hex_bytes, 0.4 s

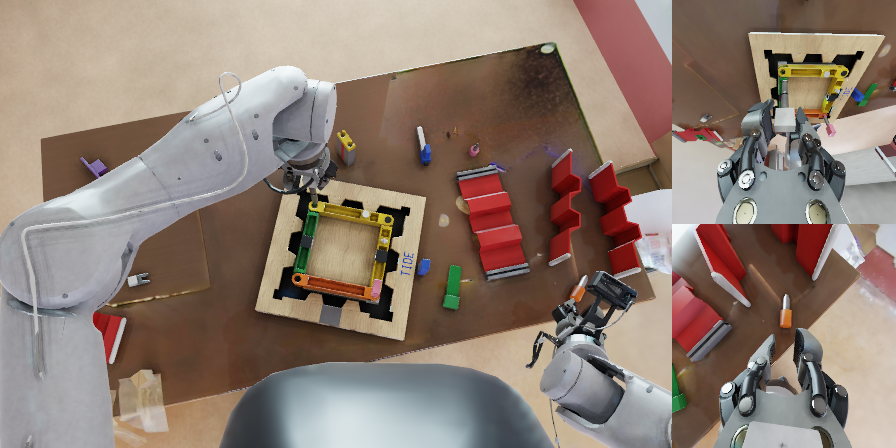R 464 953 112, 39 71 59, 83 1 -56, 25. L -44 805 314, 4 100 -1, 98 -4 -17, 28. Camera 1005, 0 96 28, 100 0 0

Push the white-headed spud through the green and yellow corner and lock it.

7FE80480A800800800C948067F98A282780481DFFF
